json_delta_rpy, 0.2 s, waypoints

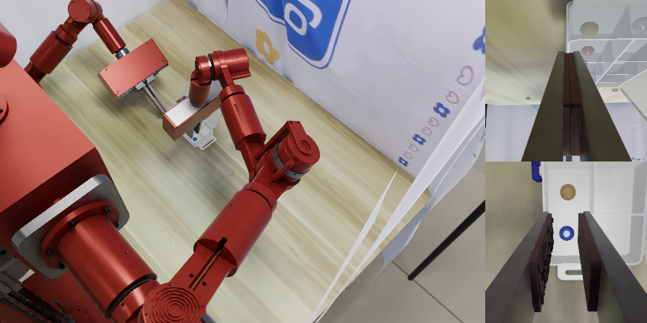R 366 49 39, 1 24 -97, 100 0 1, 14. L 353 149 37, 1 -80 -60, 100 0 2, 0. Camera -7 -528 1024, 35 37 -86, 73 -69 0

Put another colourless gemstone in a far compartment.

{"right": {"grip": 0.26}, "left": {"position": {"x": -1.1, "y": 2.7, "z": -3.5}, "rotation": {"roll": 1.1, "pitch": 0.4, "yaw": 0.0}}}
